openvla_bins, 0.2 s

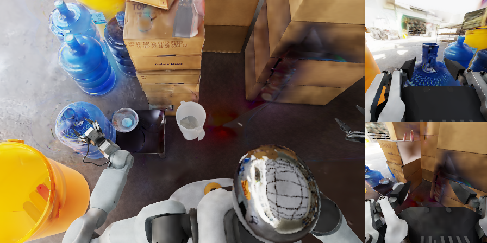R 581 -33 844, -47 -69 55, 87 -47 15, 92. L -502 9 1149, -78 -57 27, 62 -73 28, 68. Camera 1514, 0 -35 -94

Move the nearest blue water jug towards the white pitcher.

128 128 128 128 128 128 255 128 128 128 128 128 128 189
